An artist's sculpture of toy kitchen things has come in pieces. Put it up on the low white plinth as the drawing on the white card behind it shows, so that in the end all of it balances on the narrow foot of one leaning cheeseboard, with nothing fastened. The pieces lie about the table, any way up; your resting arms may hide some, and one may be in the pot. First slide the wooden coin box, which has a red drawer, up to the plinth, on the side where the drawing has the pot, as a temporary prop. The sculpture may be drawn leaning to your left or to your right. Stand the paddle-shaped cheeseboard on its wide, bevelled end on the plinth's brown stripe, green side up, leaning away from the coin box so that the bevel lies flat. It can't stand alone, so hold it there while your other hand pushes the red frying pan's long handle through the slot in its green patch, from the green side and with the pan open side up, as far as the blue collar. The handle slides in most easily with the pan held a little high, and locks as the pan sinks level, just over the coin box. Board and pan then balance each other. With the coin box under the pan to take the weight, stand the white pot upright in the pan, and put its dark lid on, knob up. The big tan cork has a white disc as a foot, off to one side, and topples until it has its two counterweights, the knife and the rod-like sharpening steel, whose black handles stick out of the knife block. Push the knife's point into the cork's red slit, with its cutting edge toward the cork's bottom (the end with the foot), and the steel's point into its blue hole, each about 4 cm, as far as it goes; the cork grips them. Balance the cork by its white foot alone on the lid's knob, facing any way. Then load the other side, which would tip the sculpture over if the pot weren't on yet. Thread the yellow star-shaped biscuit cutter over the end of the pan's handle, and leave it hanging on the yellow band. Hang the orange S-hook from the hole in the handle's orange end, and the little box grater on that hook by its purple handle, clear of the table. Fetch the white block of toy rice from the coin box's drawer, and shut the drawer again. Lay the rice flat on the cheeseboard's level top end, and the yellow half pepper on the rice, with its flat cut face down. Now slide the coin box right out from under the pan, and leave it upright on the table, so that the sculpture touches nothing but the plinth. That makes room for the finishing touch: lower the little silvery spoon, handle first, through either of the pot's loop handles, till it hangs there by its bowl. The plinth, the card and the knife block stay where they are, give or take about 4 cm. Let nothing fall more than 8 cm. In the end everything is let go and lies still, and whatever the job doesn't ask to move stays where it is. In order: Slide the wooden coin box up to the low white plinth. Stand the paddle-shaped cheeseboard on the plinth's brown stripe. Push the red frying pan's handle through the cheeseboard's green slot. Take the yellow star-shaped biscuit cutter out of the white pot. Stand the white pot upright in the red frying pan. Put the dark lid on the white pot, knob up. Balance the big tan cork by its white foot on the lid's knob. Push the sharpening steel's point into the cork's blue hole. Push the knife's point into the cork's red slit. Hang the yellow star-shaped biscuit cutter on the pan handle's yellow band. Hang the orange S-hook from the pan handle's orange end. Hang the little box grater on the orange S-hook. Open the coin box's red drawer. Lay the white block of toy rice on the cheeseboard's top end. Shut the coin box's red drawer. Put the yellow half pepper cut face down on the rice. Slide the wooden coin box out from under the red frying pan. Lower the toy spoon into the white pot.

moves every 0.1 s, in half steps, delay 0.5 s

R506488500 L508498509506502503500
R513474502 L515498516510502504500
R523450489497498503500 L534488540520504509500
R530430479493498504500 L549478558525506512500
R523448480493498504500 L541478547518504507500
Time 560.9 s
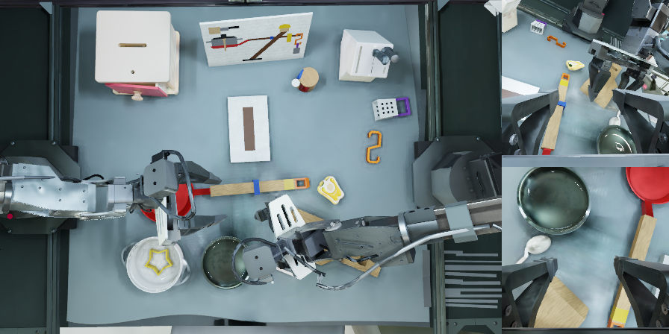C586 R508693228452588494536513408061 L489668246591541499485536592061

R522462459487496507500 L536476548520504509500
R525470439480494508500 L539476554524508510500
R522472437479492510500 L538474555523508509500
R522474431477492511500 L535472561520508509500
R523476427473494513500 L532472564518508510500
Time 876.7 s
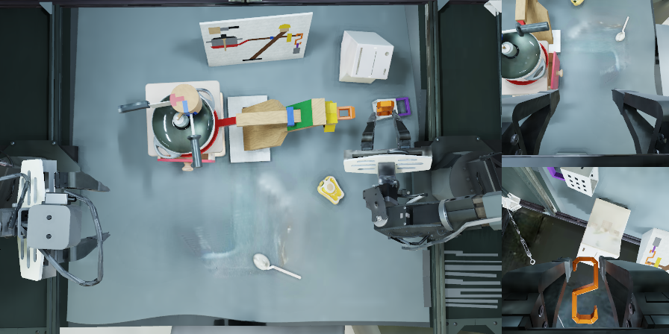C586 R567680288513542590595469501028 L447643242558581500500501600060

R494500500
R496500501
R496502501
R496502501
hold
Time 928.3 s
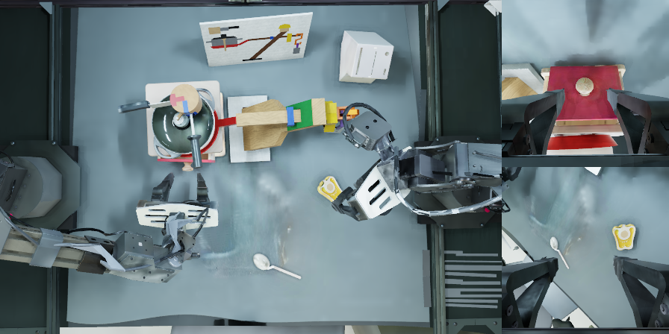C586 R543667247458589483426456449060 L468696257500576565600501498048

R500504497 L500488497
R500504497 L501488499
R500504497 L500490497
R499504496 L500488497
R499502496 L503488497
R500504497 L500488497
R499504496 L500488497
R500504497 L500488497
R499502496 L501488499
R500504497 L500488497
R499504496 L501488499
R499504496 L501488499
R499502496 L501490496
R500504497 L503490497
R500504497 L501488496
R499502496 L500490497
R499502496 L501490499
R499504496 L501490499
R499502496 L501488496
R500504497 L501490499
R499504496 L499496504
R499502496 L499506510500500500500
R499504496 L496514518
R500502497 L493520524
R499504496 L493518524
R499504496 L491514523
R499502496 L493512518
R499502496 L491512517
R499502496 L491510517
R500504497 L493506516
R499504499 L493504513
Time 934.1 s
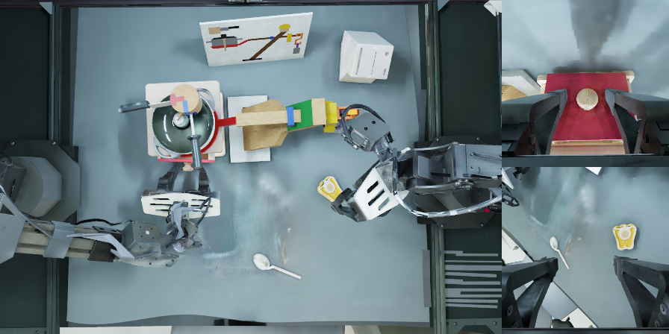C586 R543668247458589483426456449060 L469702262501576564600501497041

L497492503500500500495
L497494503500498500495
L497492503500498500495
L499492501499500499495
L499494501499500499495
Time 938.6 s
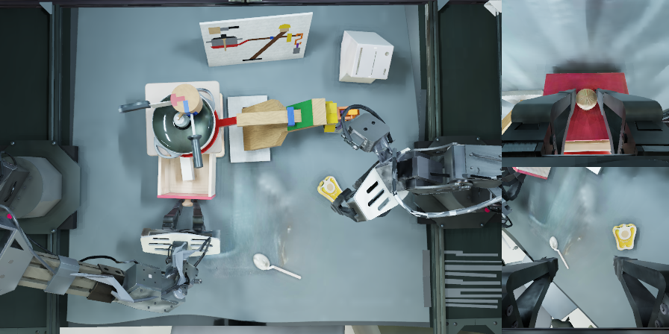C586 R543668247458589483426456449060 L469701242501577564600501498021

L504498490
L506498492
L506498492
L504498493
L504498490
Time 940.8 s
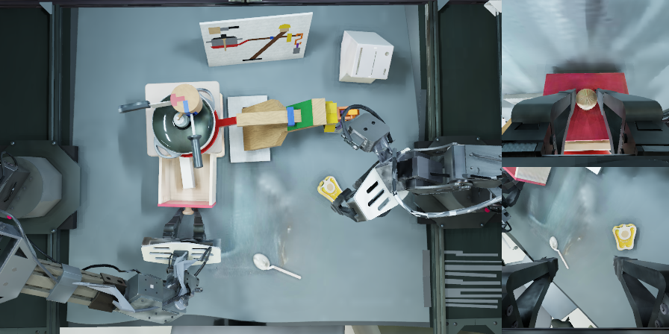C586 R543668247458589483426456449060 L469701239501577564600501498021

L500498494
L500498494
L500498494
L499496496
L501498496
L501498496
L501498496
L501498496
L501498496
L501498496
L501498496501500499521
L501498496501500499521
L501498499500500500512
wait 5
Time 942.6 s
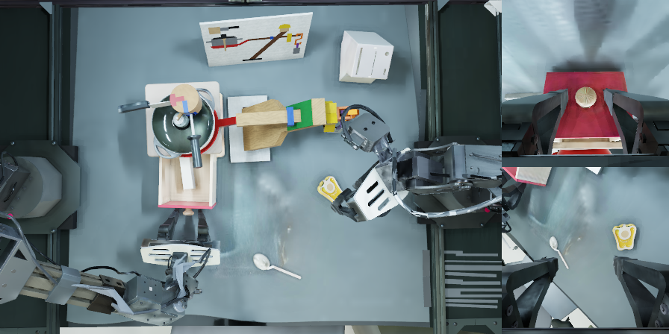C586 R543668247458589483426456449060 L469701238501577564600500497041

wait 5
L500494494
L500488489
L500472480
L499460473497500500500
L499442479489498497487
L500432489480498497487
L500426508472494497492
L500422525466492497500
L502438542462490495500
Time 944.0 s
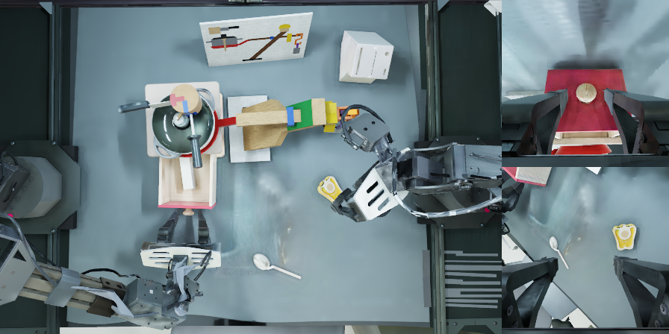C586 R543668247458589483426456449060 L469698236500577564600501499041

L502454548462490495500
L497486557463490497500
L492510561463490500500
L491528554472492500500
L491538542480492500500
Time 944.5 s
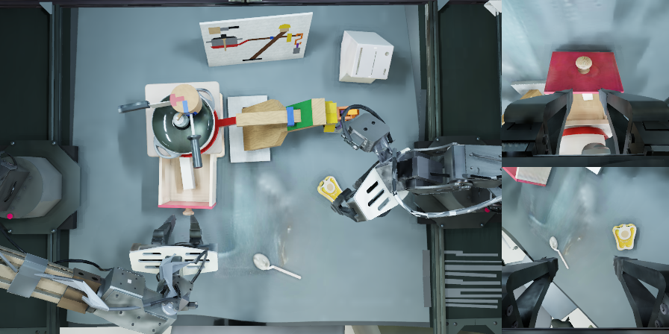C586 R543668247458589483426456449060 L468683238499588547600501501029

L491546523489496500500
L493546513
L494536506
L494534506
L491536506
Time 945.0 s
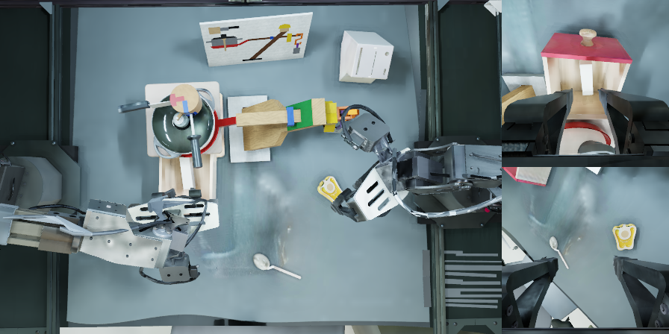C586 R543668247458589483426456449060 L469684250498597525600500507029

L491534508
L491532508
L491526506
L491526506
L491526506
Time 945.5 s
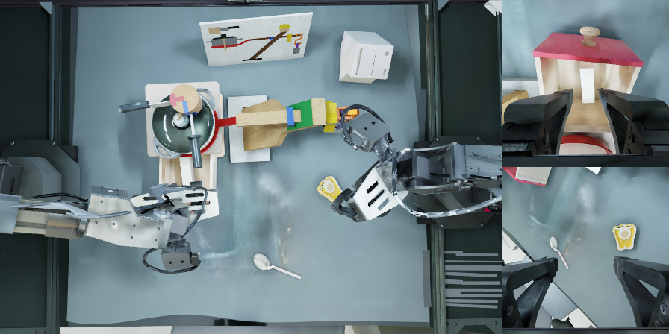C586 R543668247458589483426456449060 L469690252500597523600499507029

L490528507
L491522506
L491518506
L491516503
L491514503
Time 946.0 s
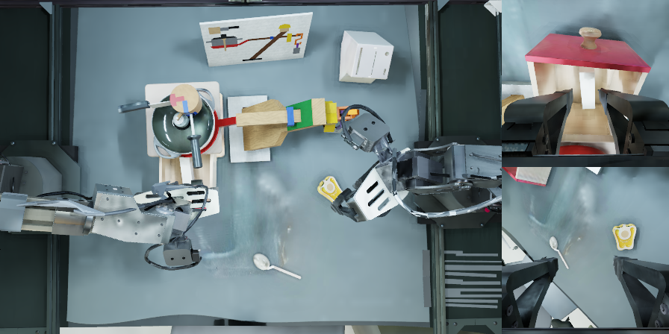C586 R543668247458589483426456449060 L469693252500597522600499507029

L490514504
L491512503
L493512504
L490514504
L493512501
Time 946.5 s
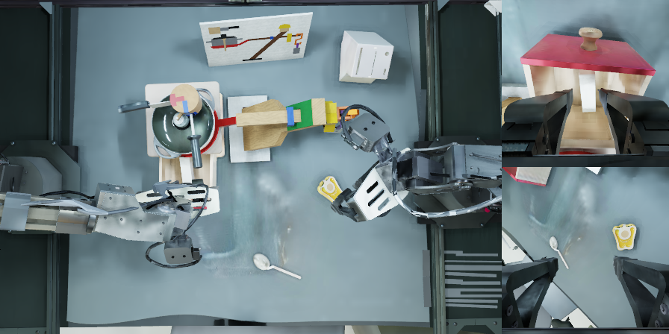C586 R543668247458589483426456449060 L468695253499597522600499507029

L491512503
L491512503
L493512501
L491512503
L491512503
L491512503
L491512503
L491512503
L493512504
L491512503
L491512503
L491512503
L491510503
L493510501
L491512503
L493510501
L493510504
L491512503
L491510503
L493510504
L493512504
L493510504
L491510503
L489514506
L486518508501498504500
L486520508
L489520508
L490524507
L490524507500498506500
L489524506500498506500
L489522506
L490518504
L489516503
L496510501
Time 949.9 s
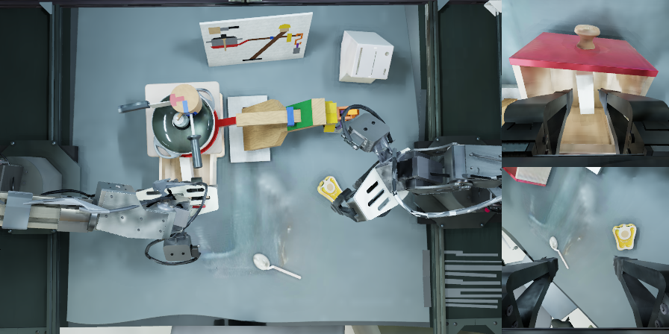C586 R543668247458589483426456449060 L468697254499597523600499506029

L499508499499498501500
L499508499
L500506500
L500506500
L500506500
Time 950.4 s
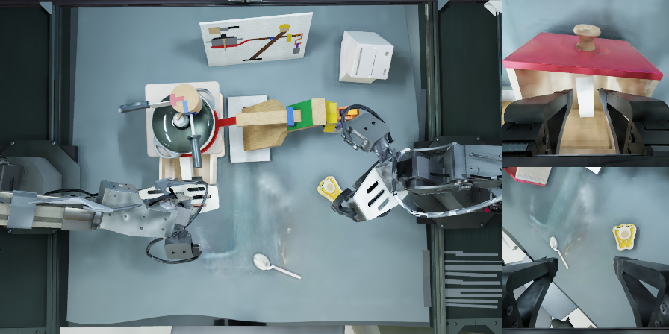C586 R543668247458589483426456449060 L468698254498597523600500507029

L500506500
L500506500
L500506500
L500506500
L500506500
L500504500
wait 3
L496508504
L490512507501498501500
L489516508
L487520507
L489522506
L490520507
L491516506
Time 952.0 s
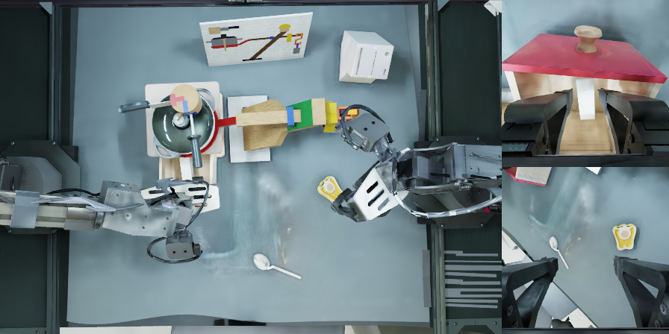C586 R543668247458589483426456449060 L468699254499597522600500507029

L489514506
L493506501
L499502499501500501500
hold
hold
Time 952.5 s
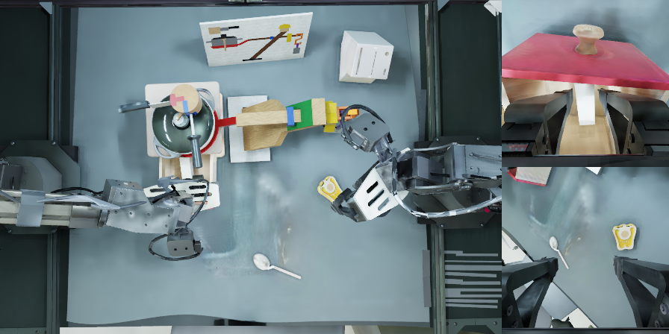C586 R543668247458589483426456449060 L468702255498597522600500507029

hold
hold
hold
hold
hold
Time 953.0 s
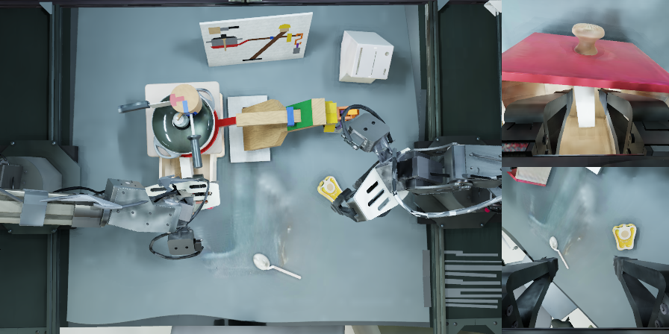C586 R543668247458589483426456449060 L468703255498597523600501508029

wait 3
L500500497500502500471
L499500499500500500471
L500500500500500500480
L500500500500500500480
L500500500500500500480
hold
hold
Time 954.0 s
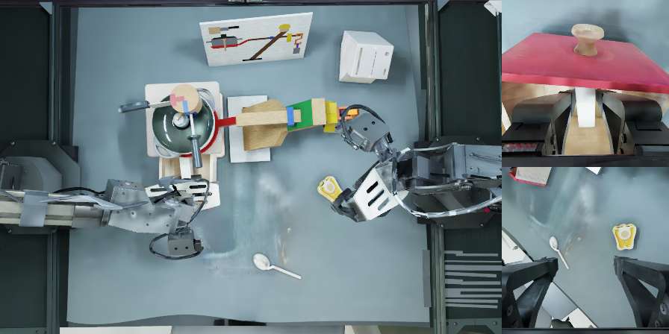C586 R543668247458589483426456449060 L468703255498597523600501507020

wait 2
R483486497493500496493 L500490497
R469474491486500491493 L501480493499502499490
R449458485480498486500 L501472493
R438448483477498486500 L501466493
R442452484479498487500 L503468494
R438460483476494487500 L503464492
R429466480470492484500 L501460490
R445474487477494489500 L503466492
R444488488475492491500 L503462492
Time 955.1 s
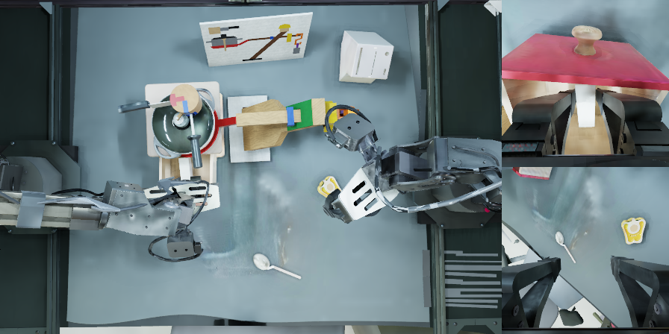C586 R536663244467590473423457453054 L468700254497597523600501508020

R434498487472490491500 L501456490
R446498491477494494500 L501462490
R456496495480496497500 L502458487
R459494495482496498500 L502450487
R472498497487496498500 L503442480
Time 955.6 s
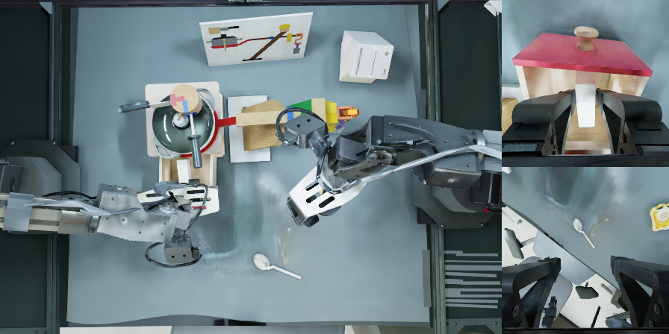C586 R522659239480586453420458457054 L468693252497597523600501508020

R487498498493498499500 L503440477
R494494500 L506444469500500497490
R497488500 L507450459503498497490
R499486501 L522464448507490487490
R499484501 L536482442514484480490
